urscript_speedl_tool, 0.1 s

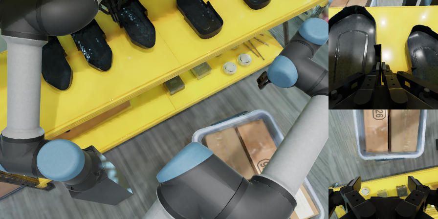R 394 818 442, 0 100 0, -95 0 -31, 85. L -221 902 825, 31 77 -56, -88 0 -48, 3. Camera 1004, 0 92 38, 100 0 0

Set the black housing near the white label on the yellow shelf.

speedl(in_tool([0.000, 0.000, 0.000, 0.00, 0.00, 0.00]), a=5) # right
rq_move(1) # right
speedl(in_tool([-0.036, 0.001, 0.046, -0.01, 0.02, 0.00]), a=5) # left
rq_move(255) # left
